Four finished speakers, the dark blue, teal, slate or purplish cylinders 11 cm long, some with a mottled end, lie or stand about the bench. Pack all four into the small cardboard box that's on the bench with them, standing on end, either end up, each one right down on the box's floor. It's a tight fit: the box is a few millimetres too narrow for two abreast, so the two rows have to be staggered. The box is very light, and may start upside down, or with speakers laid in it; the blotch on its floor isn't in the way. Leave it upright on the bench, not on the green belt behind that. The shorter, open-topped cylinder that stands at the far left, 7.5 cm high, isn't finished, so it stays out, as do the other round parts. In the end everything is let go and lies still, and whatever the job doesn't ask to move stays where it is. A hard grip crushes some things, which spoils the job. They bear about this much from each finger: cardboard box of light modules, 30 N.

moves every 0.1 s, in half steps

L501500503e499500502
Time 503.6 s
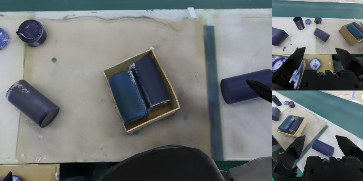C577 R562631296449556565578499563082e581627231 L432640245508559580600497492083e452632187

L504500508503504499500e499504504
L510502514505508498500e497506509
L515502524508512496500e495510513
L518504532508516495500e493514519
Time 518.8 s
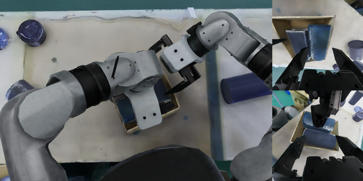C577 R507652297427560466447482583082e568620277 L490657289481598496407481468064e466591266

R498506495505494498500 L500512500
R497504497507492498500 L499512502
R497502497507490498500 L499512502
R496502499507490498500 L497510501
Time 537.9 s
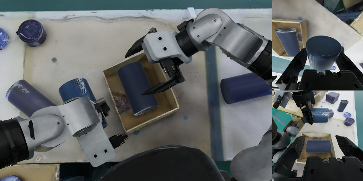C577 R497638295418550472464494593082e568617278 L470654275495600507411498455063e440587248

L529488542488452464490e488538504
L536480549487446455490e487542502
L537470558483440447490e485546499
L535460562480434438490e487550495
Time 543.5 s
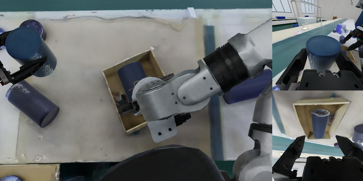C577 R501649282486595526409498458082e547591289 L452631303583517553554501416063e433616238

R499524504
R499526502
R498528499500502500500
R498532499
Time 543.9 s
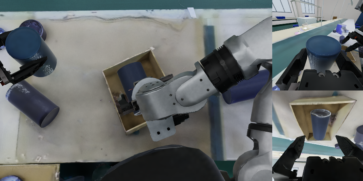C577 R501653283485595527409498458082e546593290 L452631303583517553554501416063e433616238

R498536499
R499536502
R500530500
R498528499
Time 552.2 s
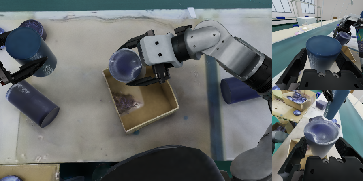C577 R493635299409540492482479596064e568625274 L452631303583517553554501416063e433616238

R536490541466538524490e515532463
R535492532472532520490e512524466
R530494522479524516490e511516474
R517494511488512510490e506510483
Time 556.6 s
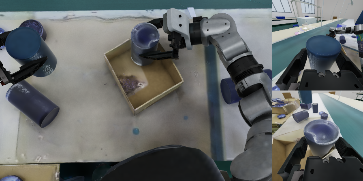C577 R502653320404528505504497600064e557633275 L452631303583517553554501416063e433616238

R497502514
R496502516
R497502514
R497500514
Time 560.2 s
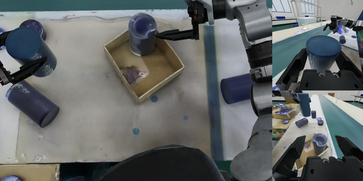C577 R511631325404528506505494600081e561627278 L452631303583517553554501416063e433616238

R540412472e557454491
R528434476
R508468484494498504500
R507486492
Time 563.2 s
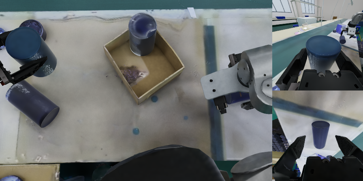C577 R552656291510599508474495596081e582603264 L452631303583517553554501416063e433616238

R506500506
R505502504
R506502502
R506502502
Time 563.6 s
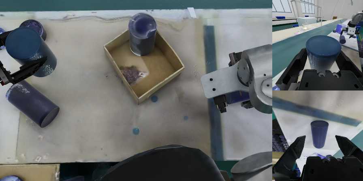C577 R552656292511599510474493596081e582603264 L452631303583517553554501416063e433616238

R504502501
hold
hold
hold
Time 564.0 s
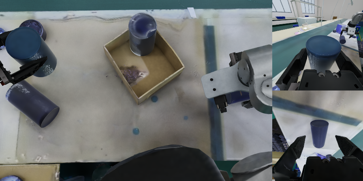C577 R552656292512599511474493596081e582603264 L452631303583517553554501416063e433616238

hold
L509504503e502504501
L536516511498502499490e505510504
L575530521496506501490e509518510
L613546524493508502490e516528514
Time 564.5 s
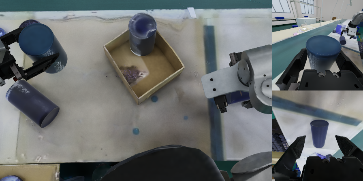C577 R552656292512599510474493596081e582603264 L460633306584516552553500415063e434618239

L641552517493510502490e520534516
L653546506497510501490e522536514
L653534493500510500490e523534513
L640522482502508501490e522532510
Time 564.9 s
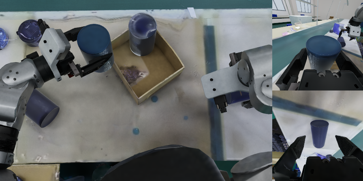C577 R552656292511599510474493596081e582603264 L485640307587517547548498412063e438624242

L614512477504506499490e519526507
L577506481504504501490e513518505
L538502488e506510500
L515502493
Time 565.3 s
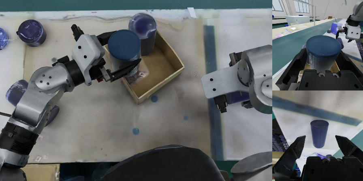C577 R552656292511599510474493596081e582603264 L497641305587517546547499412063e440627243

L506502496
L505500498
L505500498
L505500498
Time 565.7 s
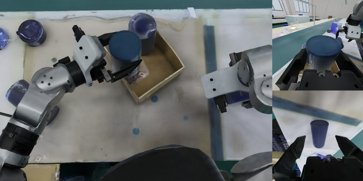C577 R552656292511599510474493596081e582603264 L498642305587517546547499411063e440627242

L503498497
hold
hold
hold
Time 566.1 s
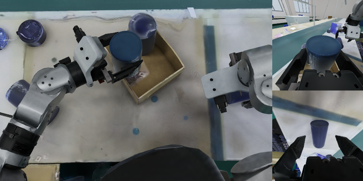C577 R552656292511599510474493596081e582603264 L498641305587517546546500411063e440627243

hold
L510504508
L518508515
L522510521501500498490
L518510521
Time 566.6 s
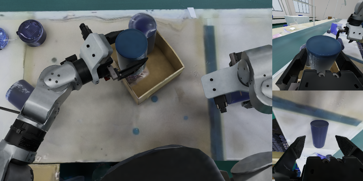C577 R552656292511599510474493596081e582603264 L501643307588516545546499411063e443628244

L510516514
L504526506
L499528502
L501532498
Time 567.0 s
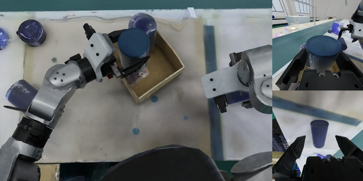C577 R552656292511599510474493596081e582603264 L502646308587515547547500412063e445630245

L499534497
L497534497
L497534497
L499526497
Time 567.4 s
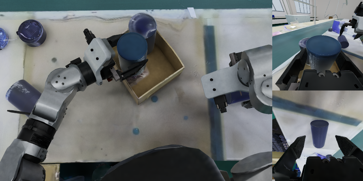C577 R552656292511599510474493596081e582603264 L501651308587515547548500412063e446632245

L499522497
L497522497
L496524494
L498522495
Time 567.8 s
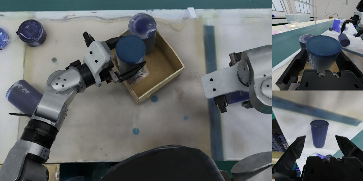C577 R552656292511599510474493596081e582603264 L500655308587515547548500412063e448634245

L498520495
L499516496
L497514497
L495510496
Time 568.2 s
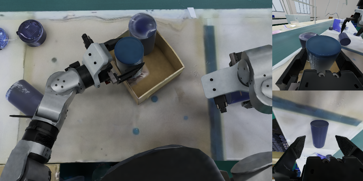C577 R552656292511599510474493596081e582603264 L499656308587515547547500412063e448634245

L492512497
L490512498
L489514500
L487516500
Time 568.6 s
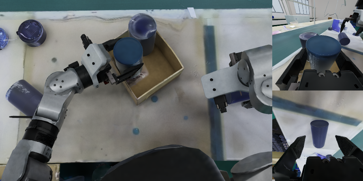C577 R552656292511599510474493596081e582603264 L499657308588514546546501411063e449635245

L487516500
L487514500
L489512500
L489512500
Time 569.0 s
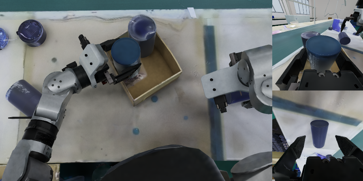C577 R552656292511599510474493596081e582603264 L497657308588513546546501411063e449635245

L487512500
L487512502
L485512501
L487512502
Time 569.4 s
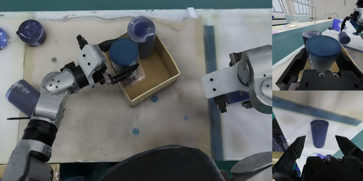C577 R552656292511599510474493596081e582603264 L496658308588514546546500411063e449635245

L487512502
L489510502
L491508501
L494508500
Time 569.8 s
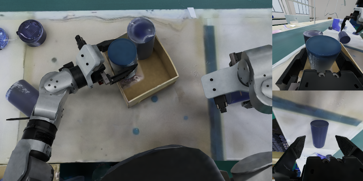C577 R552656292511599510474493596081e582603264 L496659308588514545546500411063e449635245

L494508500
L494508500
L494508500
L496506501
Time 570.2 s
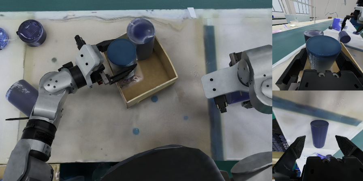C577 R552656292511599510474493596081e582603264 L495659308588514545546501411063e449635245

L498504499
hold
hold
hold
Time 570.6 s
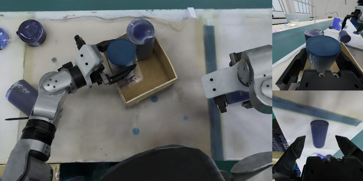C577 R552656292511599510474493596081e582603264 L495659308588515546546500411063e449634245

L499504502
L499506504503500499490
L499508504
L501504504
L501502504
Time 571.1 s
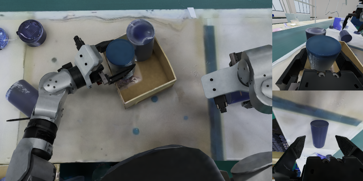C577 R552656292511599510474493596081e582603264 L494661309587515546547500412063e450635246

L500504506
L500504506
L500504506
L501502504
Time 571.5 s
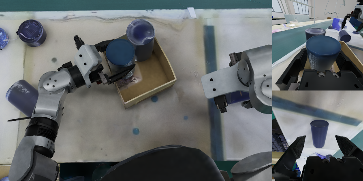C577 R552656292511599510474493596081e582603264 L494661309589513545545500411063e452635247

L501502504
L501502504
L501504504
L501502504
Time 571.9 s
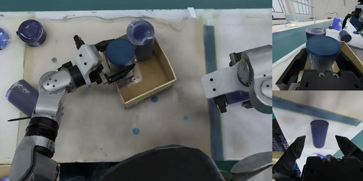C577 R552656292511599510474493596081e582603264 L494661309588513545546500411063e452635247

hold
hold
hold
L500500500500500500514
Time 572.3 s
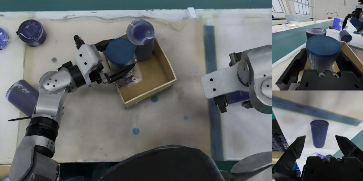C577 R552656292511599510474493596081e582603264 L494661310588513546546501411064e451635247

L500500500500500500511
L499486497500502500507
L501470492
L500444489502506501500
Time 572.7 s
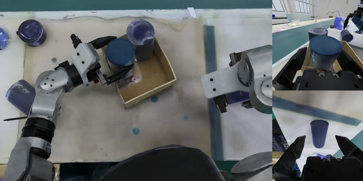C577 R552656292511599510474493596081e582603264 L492659310587516547547501412073e449633246

L502422490501506503500
L502430490504512512509
L506450489505516521509
L506474489504520529506
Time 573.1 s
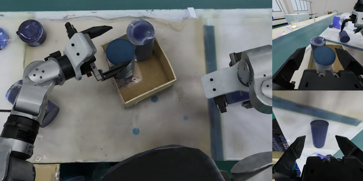C577 R552656292511599510474493596081e582603264 L491649310587523544543509410081e443627246

L503488486502522537500
L501494485503522539500
L498494487503522539500
L497494486504520537500
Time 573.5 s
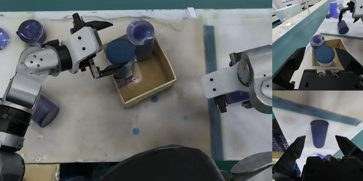C577 R552656292511599510474493596081e582603264 L489647309584542535529520406082e441620249

L496494488504520537500
L494494487503520539500
L496494488503520539500
L494494487503520539500
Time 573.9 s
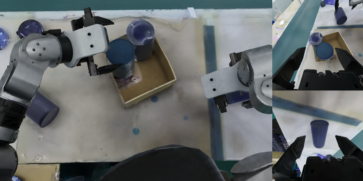C577 R552656292511599510474493596081e582603264 L487645308575560528513528405082e441613252

L491494488503520539500
L491494490502520541500
L491494490502518541500
L491494488503518539500
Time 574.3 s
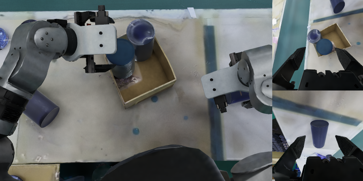C577 R552656292511599510474493596081e582603264 L485642308561576522496532405082e442607255

L491494488503520539500
L493496491501516532500
L494498494499512525500
L496500494499506515500
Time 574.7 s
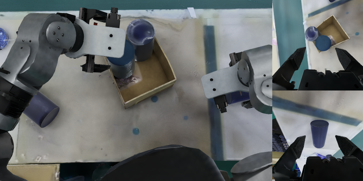C577 R552656292511599510474493596081e582603264 L483641307549585519483531407082e444602256

L499498496498504506500
L501498496
hold
L501496498
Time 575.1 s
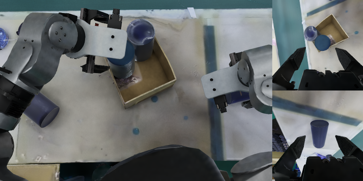C577 R552656292511599510474493596081e582603264 L483641307547586519481531407082e444602257

L501496498
L503496499
L502496501
hold
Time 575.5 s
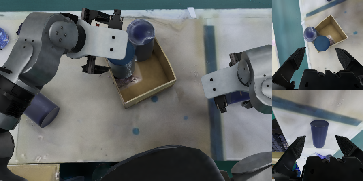C577 R552656292511599510474493596081e582603264 L483641306547586517480530407082e444602257

hold
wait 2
L492502497501500503500e495502496
L472512490505504508500e482508485
L442524479509506516500e467516467
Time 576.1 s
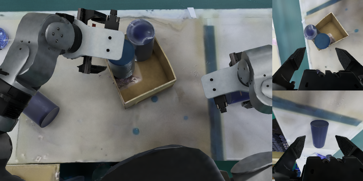C577 R552656292511599510474493596081e582603264 L480641306545587519479531407082e442603255

L414540463512512526500e452522449
L398546446514516537500e448522432
L386546432515522546500e448518420
L382544419512526555500e453512411
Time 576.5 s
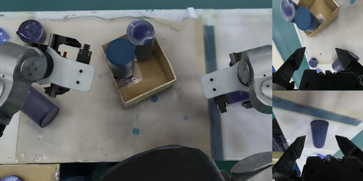C577 R552656292511599510474493596081e582603264 L460648296526594523465531412082e434606243

L385538412508528560500e462504410
L398530410504528561500e474494414
L413522416499528557500e482488426
L434514429496524547500e489488441
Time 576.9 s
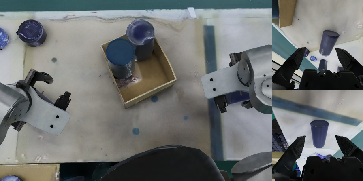C577 R552656292511599510474493596081e582603264 L443652284499597523446519418082e429605230

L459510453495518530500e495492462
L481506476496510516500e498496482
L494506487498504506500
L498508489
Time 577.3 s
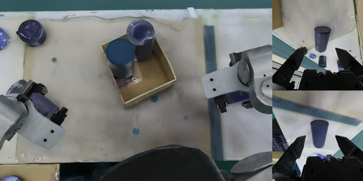C577 R552656292511599510474493596081e582603264 L438651279487596523436510423082e428604225

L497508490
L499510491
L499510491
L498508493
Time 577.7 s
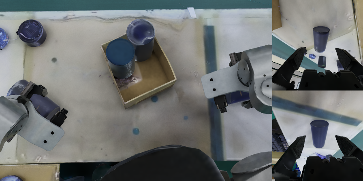C577 R552656292511599510474493596081e582603264 L438652278487597523437510423082e428604225

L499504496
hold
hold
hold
